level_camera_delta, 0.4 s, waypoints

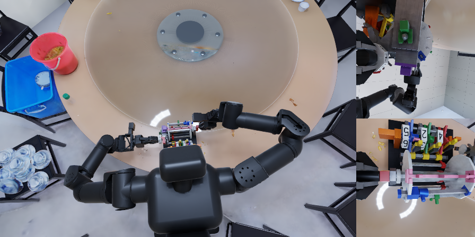R 128 1073 324, -35 94 -3, -9 0 100, 17. L -154 1078 242, 99 -1 10, -2 -99 13, 26. Camera 1258, -2 94 33, 100 2 0

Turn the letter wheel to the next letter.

R500500500500500500483 L498501501465500497474
